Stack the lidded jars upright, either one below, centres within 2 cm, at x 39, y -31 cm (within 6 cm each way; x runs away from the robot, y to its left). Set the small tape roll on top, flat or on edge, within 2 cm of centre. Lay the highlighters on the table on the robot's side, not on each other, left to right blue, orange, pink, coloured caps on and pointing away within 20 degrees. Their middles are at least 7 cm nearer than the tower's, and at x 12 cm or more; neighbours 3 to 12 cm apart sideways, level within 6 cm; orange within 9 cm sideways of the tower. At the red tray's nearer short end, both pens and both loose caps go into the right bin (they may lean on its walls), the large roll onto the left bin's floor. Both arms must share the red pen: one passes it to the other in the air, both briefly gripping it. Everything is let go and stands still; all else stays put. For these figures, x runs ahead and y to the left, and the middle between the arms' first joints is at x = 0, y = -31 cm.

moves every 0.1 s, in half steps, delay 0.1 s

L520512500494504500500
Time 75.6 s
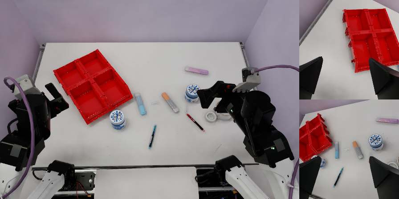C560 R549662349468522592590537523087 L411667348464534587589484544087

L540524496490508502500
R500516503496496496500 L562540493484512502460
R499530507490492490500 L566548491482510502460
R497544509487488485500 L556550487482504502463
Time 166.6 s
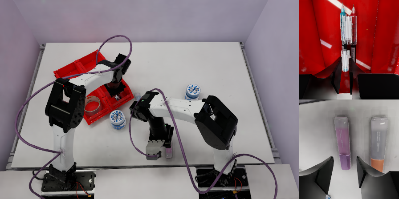C560 R518729331526589462405531506040 L457735393473591533581503559014

R555444547499536510540 L501498499500500500512
R561446564499546516540 L503498500
R544458547499536516535 L503498500
R538460544499534518509
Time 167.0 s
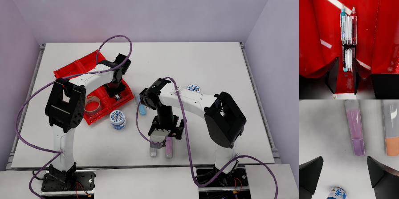C560 R525723337520589458407530520078 L457735393473591533581503559026

R536464546498534520505
R528468535499528518500
R535464547500534520500 L503484503
R535464550502536521500 L504470507
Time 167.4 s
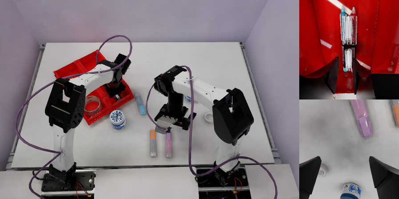C560 R533720346506589455411525539086 L457735393473591533581503559026

R526466539500528520500 L504468507
R534468549502534521500 L506446508
R538470550502536521500 L501432501
R525474538500530520500 L500438497
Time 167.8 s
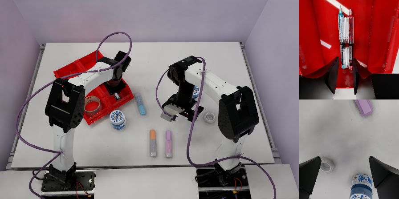C560 R539717354493590457418520553086 L457731395473590533581503559026

R532474547500534520500 L498434496499502499500
R534478552498536520500 L497434492
R524482542498530517500 L498450493
R528490543496530518500 L515442484496510499526
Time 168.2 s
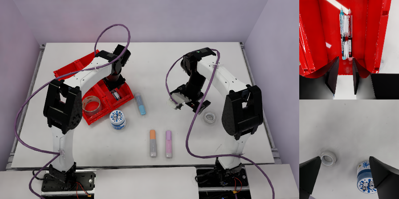C560 R545713362480590461427512567086 L458722395474590533581502559026

R526494539495530517500 L532436472494516500526
R525490540496532518500 L543430466494518500519
R529490547496534518500 L563448460496522499500
R531490546496536518500 L579478449493524499500
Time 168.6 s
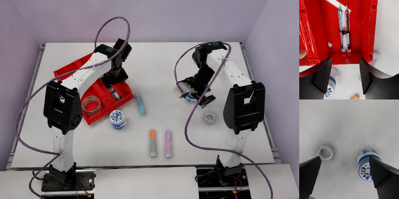C560 R549713369471589465435509576086 L459715394475591534582502556051

R531492546495536517500 L585502443490524499500
R529494545493538519500 L584522447490522499500
R529494545492540520500 L581536453493520499500
R528494540492542520500 L575548459493518499500
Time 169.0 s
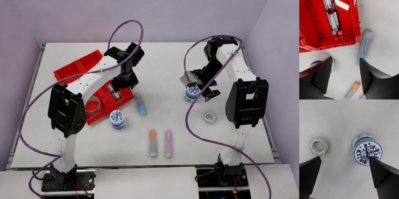C560 R556712379459587472449503586086 L473713386480592535590502544052

R516494524490532516500 L555548472493512499500
R513498521492530514500 L548556479493510499500
R510500524493528516500 L544560486494508500500
R512502528493530516500 L544568486494510500500
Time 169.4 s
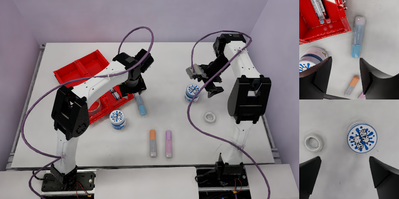C560 R560712384453585478460502592086 L480714382484592535593502537052

R513504529496528516500 L544568486493510502500
R515502528497526514500 L541562486494510500500
R508498521499520513500 L532550492494506500500
R502500524500520511500 L525548494496506502500
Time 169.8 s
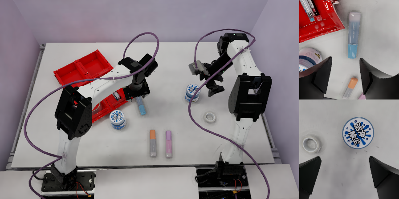C560 R562714386448583480469503595086 L485719381486592535594501534052

R501504523500520511500 L522548494494506503500
R501510525502520513500 L522552494494506503500
R505512530503520511500 L521556492492506503500
R505514532505520513500 L520556491492508503500
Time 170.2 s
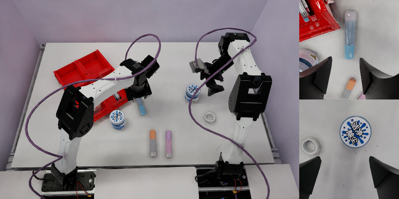C560 R563714388445582482474504596086 L487721381487592536594500533052

R503514528503518511500 L520552491493506504500
R502510524504516510500 L515546490494506503500
R502508518503512508500 L514540491494506503500
R500506514503510508500 L511538491494506503500
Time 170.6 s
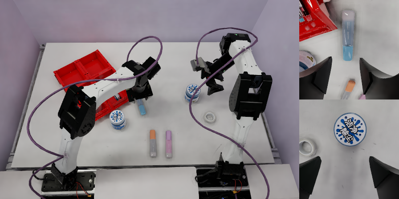C560 R563715390443581485478503598086 L488724381488593535595500532052

R500506511503510508500 L510534493494504503500
R500506511503510508500 L510534493494504503500
R500506508502508507500 L508532491494504503500
R500504506500506506500 L505524491494504503500
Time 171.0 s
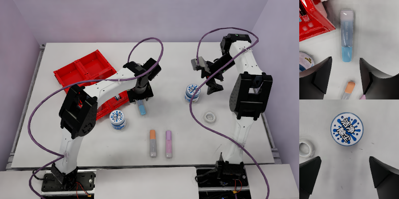C560 R563716391441580487481502598086 L489726380488593535595501531052

L504510496
hold
L500494503
L500494503
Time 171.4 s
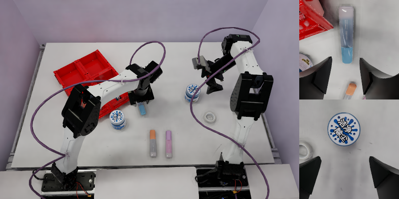C560 R563716392439579489483501599086 L489729379487594533596503529052

L500494503
L500494503
L500494503
L500494503
L500494503
L500494503
L500494503
L496512510
L495526517503498500500
L496530516
L495540514
L488548513
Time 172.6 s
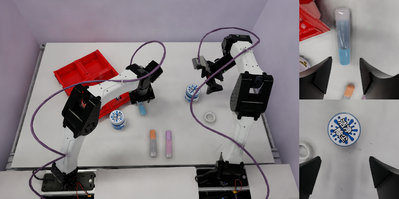C560 R563716392439579489483501599086 L491729381489593534596501529052

L485552510
L482548510496496504500
L482538507
L482534507
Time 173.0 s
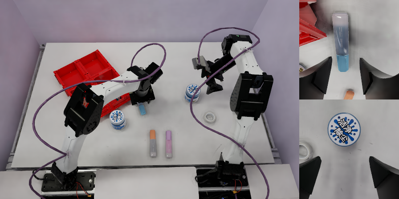C560 R563716392439579489483501599086 L491734382489593534596501529052

L485534507
L486534506
L486536500
L490534496497500503500
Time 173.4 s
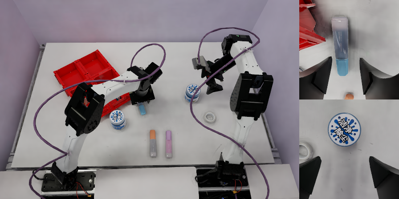C560 R563716392439579488483501599086 L491735383489593535596501529052

L489530495
L489526495
L490522496
L490520496
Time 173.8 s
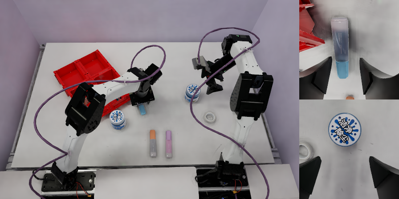C560 R563716391439579488483502599086 L491737383489593535596501529052

L490520496
L489520495
L490518496
L491512497
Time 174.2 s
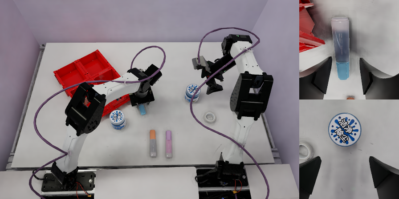C560 R563716391439579488483502599086 L490738382488593534596501529052

L496506502
L496504502
L497502503
hold
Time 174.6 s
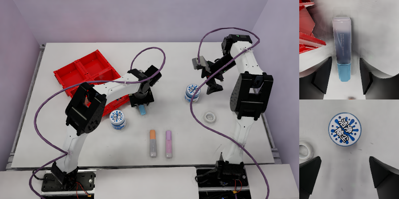C560 R563716391439579488483502599086 L490739382488593534596502529052

hold
hold
hold
hold
L500498500500500500460
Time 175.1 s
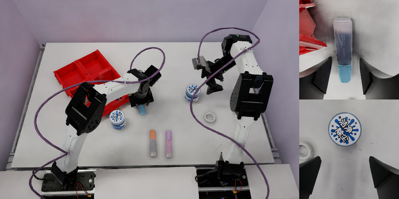C560 R563716391440579488483502599086 L489739382488593533596502529052

L500498500500500500460
L500498500500500500460
L500498500500500500476
L500498500500500500476
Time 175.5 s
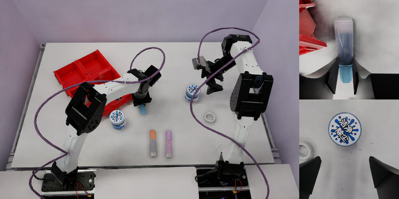C560 R563716391440579488483502599086 L489739382488593533596502529025

L500498500500500500476
L503474503
L506450506
L504424504497508503490
L503408503496516504490
L497422492490530510490
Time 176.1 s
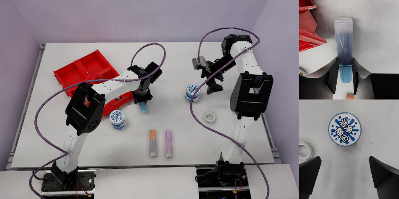C560 R563716391440579488483502599086 L491733384488593534596502528025

L488442480485540516490
L488460472481548520490
L489468468478552520490
L492470465478554520490
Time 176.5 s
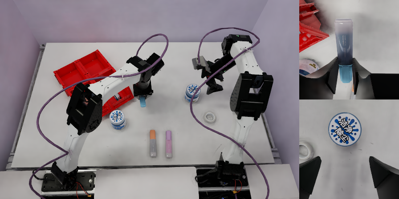C560 R563716391440579488483502599086 L491724384490594533599506514025

L496466460479556519490
L499466458479558519490
L498466456479560516490
L500470450479560516490
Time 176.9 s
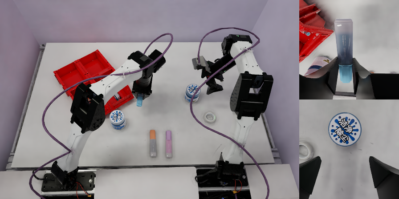C560 R563716391440579488483502599086 L490720382489596527598515487025

L500472448478562515490
L502472449478560515490
L502472452479560513490
L500476450479560513490
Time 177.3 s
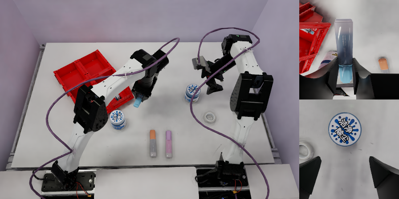C560 R563716391440579488483502599086 L491717378490597522590519460025

L499478446478562512490
L502478446479562510490
L503478448480560509490
L502478446479560508490
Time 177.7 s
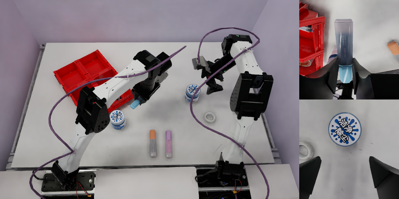C560 R563716391440579488483502599086 L491716372489598516575519436025

L500476445480560506490
L496476444479560505490
L493476441479560505490
L493472438479560505490
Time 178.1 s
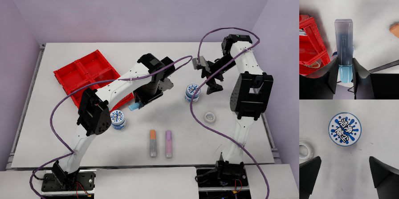C560 R563716391440579488483502599086 L492717367488599510554515417025

L494464439480560500490
L497460439480560498490
L494462439480560498490
L494466439480560498490
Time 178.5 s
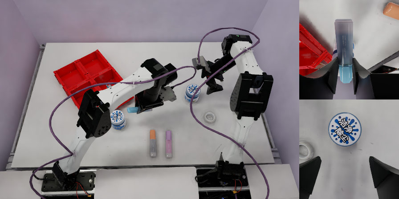C560 R563716391440579488483502599086 L492717361487599505533509406025

L494470439479560499490
L494472439477560498490
L494472439477560498490
L493474438476560496490
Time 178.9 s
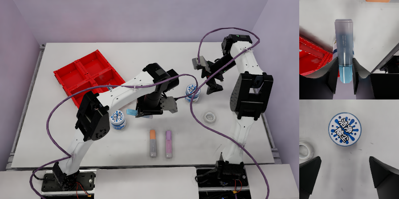C560 R563716391440579488483502599086 L492717354487599499503499400025

L493474438476560496490
L493476438474558495490
L493480438474558495490
L493482438474558495490
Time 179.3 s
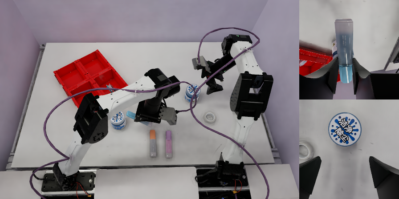C560 R563716391440579488483502599086 L491717348486599494480491402025

L494484439474558495490
R489510495 L496486441474558492490
R477520489500498500500 L497488442473558491490
R462544488 L496490444473558491490
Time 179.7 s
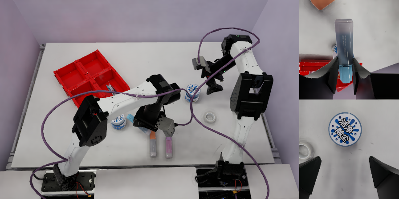C560 R563717391439579487483503599086 L491719341483598486453480414025

R449554493 L500490448474556489490
R452538504510500501500 L499488455479542491490
R454528514513502501500 L500490456477542489490
R458520521517504502500 L499494455477546489490
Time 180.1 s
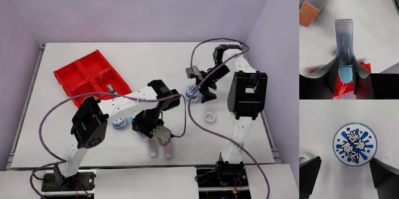C560 R558727386440578481481509598086 L490721337481596481436473428025

R459520516514504503500 L499500452474552486490
R459516514513502504500 L502504452473554485490
R465502516513502504500 L505506455471556484490
R471498516513502504500 L506508459471556484490
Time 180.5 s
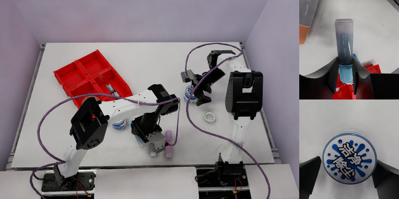C560 R554734386441579483482508598086 L488724333478594475420468449025

R481492517513502504500 L505510463470556482490
R486488520513504504500 L503512465470556482490
R488484519511502505500 L504520470470552482490
R488484516510502504500 L501526473471548484490
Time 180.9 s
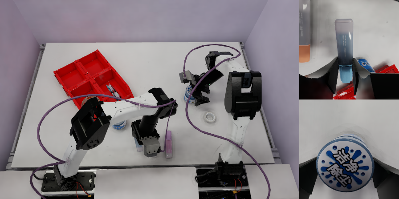C560 R553736387441579485483506598086 L488728330476592470409468475025

R487484510509502505500 L502516477479534488490
R487484510507502504500 L502520477483522492490
R487484510507502504500 L501520479487512496490
R489482509507502504500 L497524477489506500490
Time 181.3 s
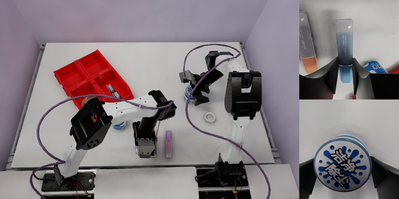C560 R553736388441579486483505598086 L488731329476592468404472493025

R487482507507500504500 L494524478490502502490
R489484506507500504500 L495524479490500502490
R490484504504500504500 L494516478490500502490
R493488502 L494516478489500503490
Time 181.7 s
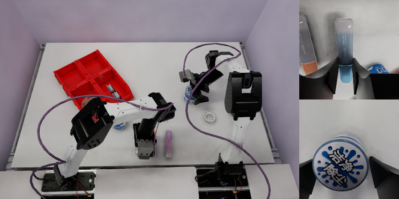C560 R552735389440579488484503599086 L489735329477592468404473495025

R497496500 L492516479490500504490
L491520478490500504490
L490516476490500504490
L491508478490500504490
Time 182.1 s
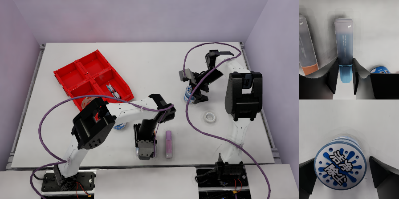C560 R552734389439578489484502599086 L489737329477592468404474495025

L492502479490500504490
L491500478490498504490
L491500478490498504490
L491500478490498504490
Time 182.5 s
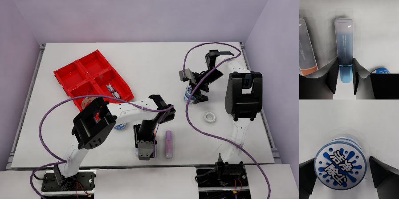C560 R552734389439578489484502599086 L489738329477592468404474495025

L491500480490498504490
L490498482493500504490
L490498485494500506490
L488496489496500504490
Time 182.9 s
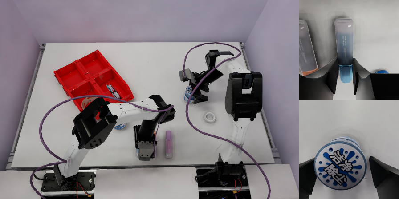C560 R552734389439578489484502599086 L489738328477591465404474495025

L491496495
L494496497
hold
hold
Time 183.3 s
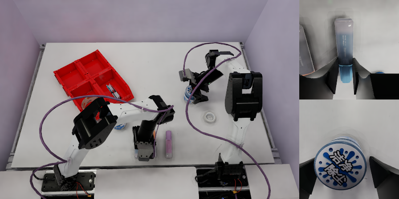C560 R552734389439578489484502599086 L487738327475590463404472495025

hold
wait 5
L501498501501500499516
L501498501501500499516
L501498501501500499515
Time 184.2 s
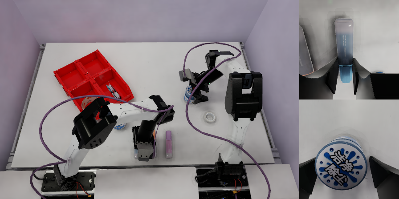C560 R552734389439578488484502599086 L487738326475590463404471495032

hold
hold
L503500503
hold
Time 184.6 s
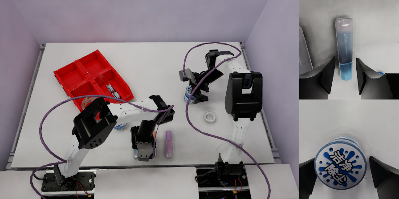C560 R552734389439578489484502599086 L487738326475589463404471495039

R500502500500500500460
R500502500501500499460
R500502500500500500460
R500502503501500499460
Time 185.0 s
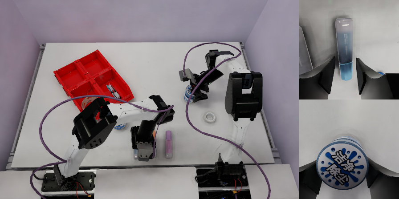C560 R552734389439578488484502599066 L487738326475589463404471495039

R500502503501500499460
R500502503501500499460
L507486504
L510472507
L509446505
L507420504
